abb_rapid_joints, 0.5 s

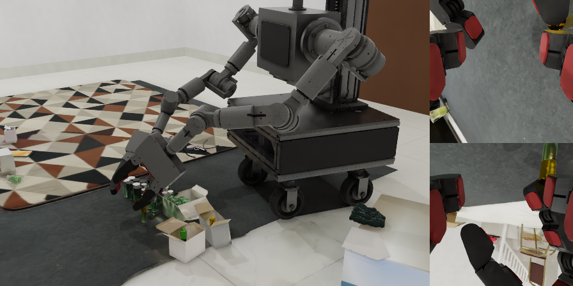R joints 136 -97 51 29 77 -27 -76, 680 -31 119, 53 66 -53, -83 54 -16, 106. L joints -127 -98 142 -48 -33 36 104, 685 -1 140, 44 -54 -72, -40 60 -69, 106. Camera 941 1679 947, -32 -88 -34, -94 34 0
T_ROB_R: MoveAbsJ [135.6,-97.0,51.3,29.0,76.9,-26.7,-76.1], vmax, fine, tool0;
T_ROB_R: g_MoveTo 106.0;
T_ROB_L: MoveAbsJ [-127.2,-98.3,141.7,-47.5,-33.5,35.6,103.9], vmax, fine, tool0;
T_ROB_L: g_MoveTo 106.0;

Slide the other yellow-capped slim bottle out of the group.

T_ROB_R: MoveAbsJ [136.4,-98.1,53.3,25.9,79.0,-26.7,-80.1], vmax, fine, tool0;
T_ROB_L: MoveAbsJ [-127.3,-99.0,141.3,-45.9,-34.1,34.9,104.1], vmax, fine, tool0;
T_ROB_L: g_MoveTo 105.9;
